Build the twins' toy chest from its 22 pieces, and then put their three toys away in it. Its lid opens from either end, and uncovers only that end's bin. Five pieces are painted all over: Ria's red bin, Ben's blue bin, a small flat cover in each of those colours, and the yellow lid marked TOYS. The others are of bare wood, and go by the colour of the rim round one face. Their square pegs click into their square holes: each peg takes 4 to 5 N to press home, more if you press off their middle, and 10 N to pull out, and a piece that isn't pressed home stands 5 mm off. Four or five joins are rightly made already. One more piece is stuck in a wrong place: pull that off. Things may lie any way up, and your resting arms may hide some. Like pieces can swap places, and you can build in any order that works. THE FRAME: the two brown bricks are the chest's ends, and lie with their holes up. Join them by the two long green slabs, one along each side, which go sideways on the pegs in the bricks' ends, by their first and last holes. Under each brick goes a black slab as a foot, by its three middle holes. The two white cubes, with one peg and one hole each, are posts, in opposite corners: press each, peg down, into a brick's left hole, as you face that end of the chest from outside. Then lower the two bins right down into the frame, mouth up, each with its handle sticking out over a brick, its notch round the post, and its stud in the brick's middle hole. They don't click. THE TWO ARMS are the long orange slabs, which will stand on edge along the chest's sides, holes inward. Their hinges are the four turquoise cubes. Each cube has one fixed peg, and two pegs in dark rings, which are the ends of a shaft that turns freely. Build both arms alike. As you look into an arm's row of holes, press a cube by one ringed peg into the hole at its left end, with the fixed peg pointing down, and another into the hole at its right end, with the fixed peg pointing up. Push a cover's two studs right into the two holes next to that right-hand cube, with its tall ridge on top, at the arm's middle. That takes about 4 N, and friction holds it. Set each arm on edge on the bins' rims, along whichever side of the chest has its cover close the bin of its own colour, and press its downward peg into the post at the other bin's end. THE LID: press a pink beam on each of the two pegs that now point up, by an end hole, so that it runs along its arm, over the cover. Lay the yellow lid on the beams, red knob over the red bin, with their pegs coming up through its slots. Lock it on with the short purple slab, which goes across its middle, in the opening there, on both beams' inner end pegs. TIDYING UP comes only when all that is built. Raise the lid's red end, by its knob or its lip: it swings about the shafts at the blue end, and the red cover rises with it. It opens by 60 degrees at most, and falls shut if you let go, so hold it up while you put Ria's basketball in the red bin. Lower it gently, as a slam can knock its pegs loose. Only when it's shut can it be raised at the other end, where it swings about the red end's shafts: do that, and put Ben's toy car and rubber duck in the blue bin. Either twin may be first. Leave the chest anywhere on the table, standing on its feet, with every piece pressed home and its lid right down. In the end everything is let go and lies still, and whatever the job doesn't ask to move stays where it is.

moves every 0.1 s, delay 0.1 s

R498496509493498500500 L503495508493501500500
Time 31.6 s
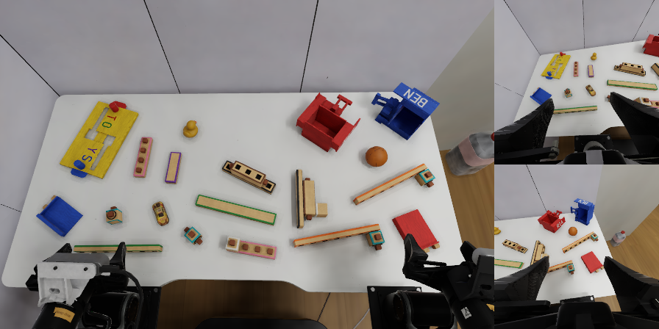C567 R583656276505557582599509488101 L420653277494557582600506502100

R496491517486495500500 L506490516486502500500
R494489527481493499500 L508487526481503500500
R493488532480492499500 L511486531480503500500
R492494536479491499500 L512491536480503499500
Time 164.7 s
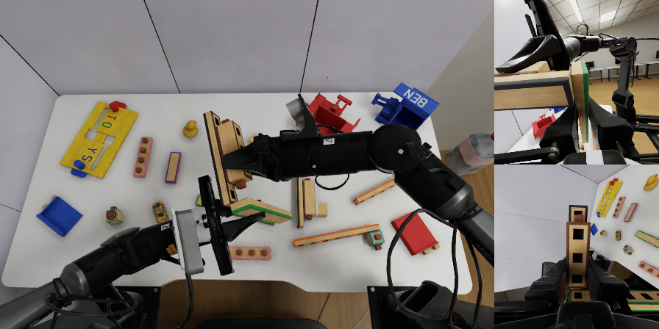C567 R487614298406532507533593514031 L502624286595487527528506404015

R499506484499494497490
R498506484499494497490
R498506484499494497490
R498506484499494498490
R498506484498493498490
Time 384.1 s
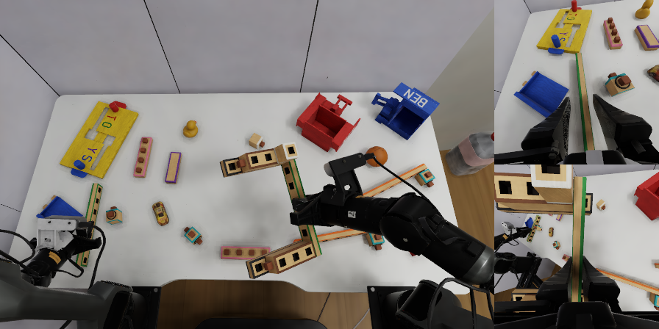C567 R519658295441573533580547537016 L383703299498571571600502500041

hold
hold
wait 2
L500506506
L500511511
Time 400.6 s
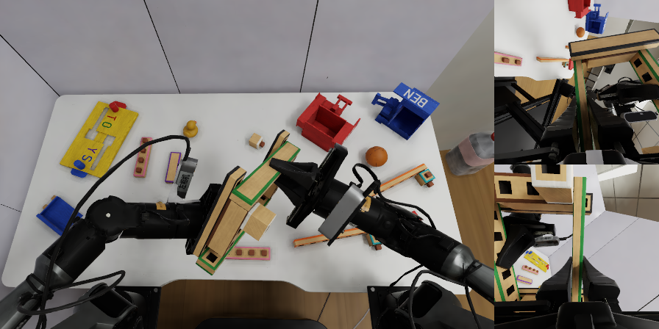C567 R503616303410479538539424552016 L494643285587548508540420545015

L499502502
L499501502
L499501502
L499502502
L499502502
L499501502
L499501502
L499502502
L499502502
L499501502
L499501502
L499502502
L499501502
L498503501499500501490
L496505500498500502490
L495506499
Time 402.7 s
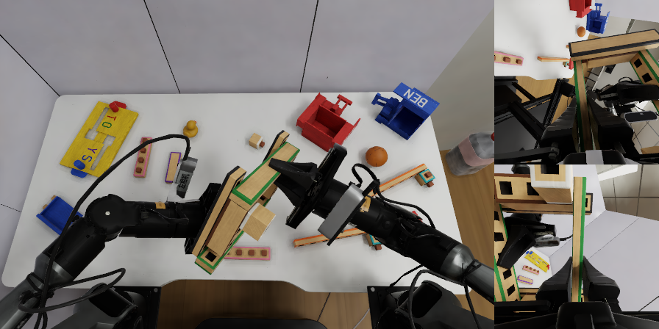C567 R503617303410479537539424552016 L494643285587548507540421545015

L498509502
L501507500
L501506501
L501504502
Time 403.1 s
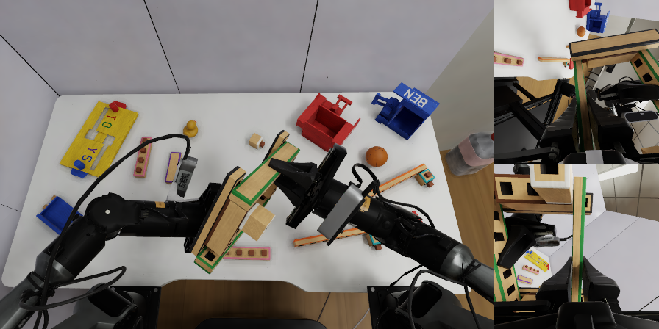C567 R503617303410479537539424552016 L493644285587548507541420545015

L500504503
L500504504
L500504504
L500504503
L500504503
L499503503
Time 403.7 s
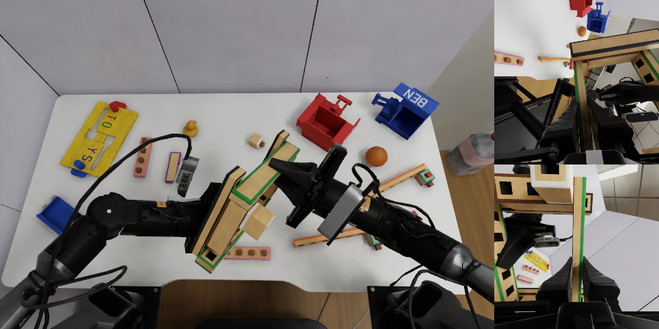C567 R503617303410479538539424552016 L494644285587549506541421545015

L499503503
L499503503
L500503502
L500503502
L499503503
L499503503
L499503503
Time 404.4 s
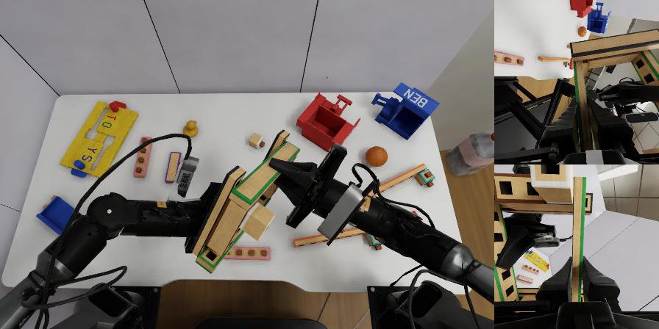C567 R503617303410479538539424552016 L494644285587549506541421546015

L500503502
L500503502
L500503502
L500503502
L500503502
L499503503
L499503503
L500503502
L500503502
L499503502
L499503503
L500503502
L499504502
L499504503
L500503503
L500503503
L500503503
L500502503
L500502502
L500502502
L500502502
L500503503
L500502503
L500502502
L499502502
L499502502
L499502502
L500502502
L500502502
L499502502
L499502502
L499502502
L500502502
L500502502
L499502502
L499502502
L500502502
L500502502
L499502502
L499502502
L500502502
L499502502
L499502502
L499502502
L499502502
L499502502
L500501502
L500500502500500501490
L501500502
L501499502
hold
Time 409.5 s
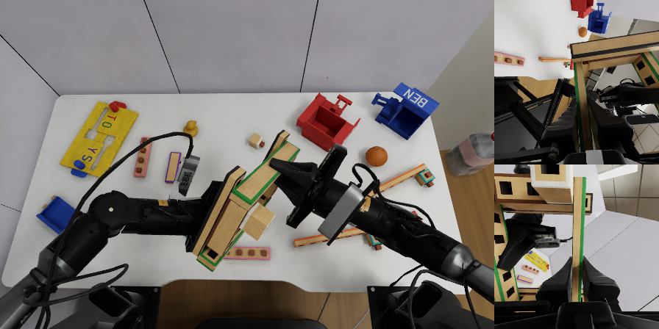C567 R503617303410479538539424552016 L494644285586550506542422546015

L501498501
L502498502
L502497502
L502496502
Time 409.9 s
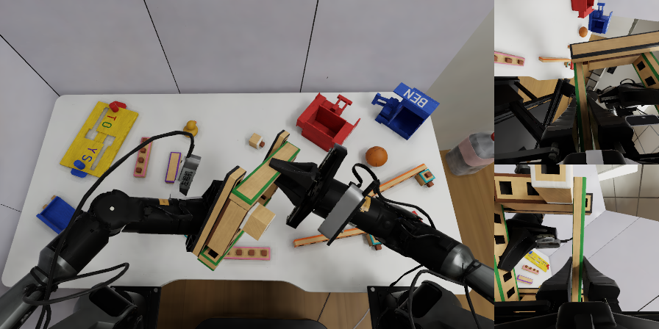C567 R503617303410479538539424552016 L494644286586550506542422546015

L501497502
L501497502
L501498501
L501498501
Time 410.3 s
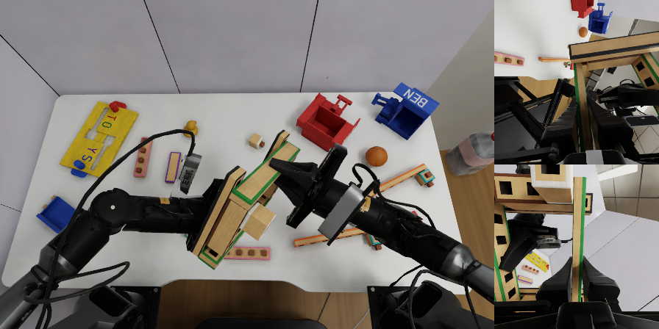C567 R503617303410479538539424552016 L495644286586550506542422546015

L500498501
L500498501
L500498501
L500498501
L500498501
L500498501
L500498501
L500498501
L500498501
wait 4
L500499500
L500499499
L501500500
hold
L501500502
L500500503
L499499503
L499500502
L500500500
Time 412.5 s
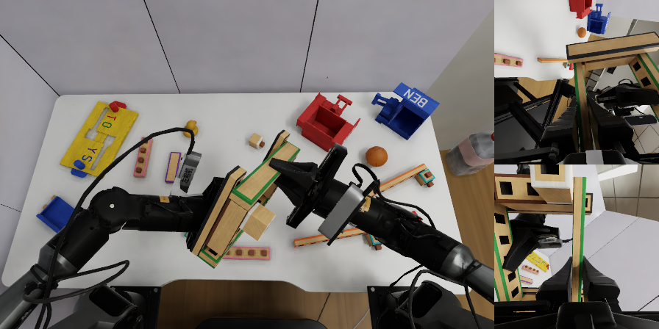C567 R503617303410479538539424552016 L495643287586550506542422546015

L500500499
L501500499
hold
hold
hold
